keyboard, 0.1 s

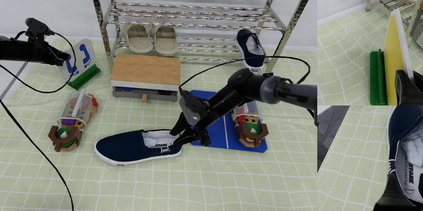R 59 489 296, -68 68 -25, -22 14 97, 29. L -312 432 576, 42 61 67, 83 3 -55, 6. Camera 579, 2 77 64, 100 -2 0

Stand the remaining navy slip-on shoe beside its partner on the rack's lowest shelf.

R> a9 f9 s4 L> r6 x6
